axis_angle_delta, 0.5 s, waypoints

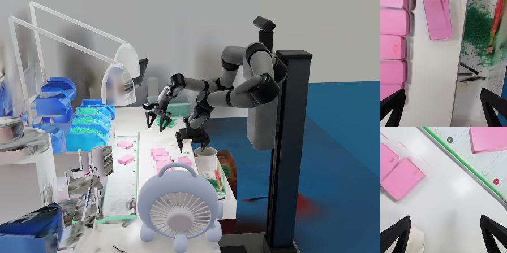R 451 -195 83, 32 28 -90, 68 -74 1, 80. L 309 124 98, 4 -30 -95, -99 -11 -1, 84. Camera 479 1801 815, -9 -93 -34, -100 10 0

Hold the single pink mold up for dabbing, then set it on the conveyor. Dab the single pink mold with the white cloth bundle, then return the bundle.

right position: -11.0 -1.6 -1.4; rotation: -0.41 0.63 -0.66 5.7; gripper: 7.5
left position: 1.0 -6.8 -3.5; rotation: -0.93 -0.17 0.33 23.4; gripper: 7.3
